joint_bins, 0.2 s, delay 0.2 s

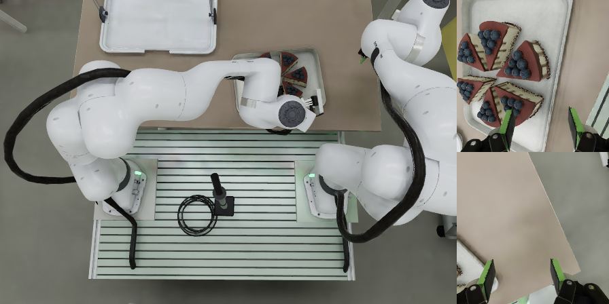R joints -10 -30 -6 -149 -3 120 16, 366 -509 142, 0 0 -100, -46 -89 0, 74. L joints -60 16 -16 -111 38 132 -25, 236 -202 81, 41 -8 -91, -88 -30 -37, 74. Camera -168 -22 1148, 21 1 -98, 2 -100 0

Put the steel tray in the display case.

128 128 128 128 128 128 128 215 127 132 127 134 128 121 135 216
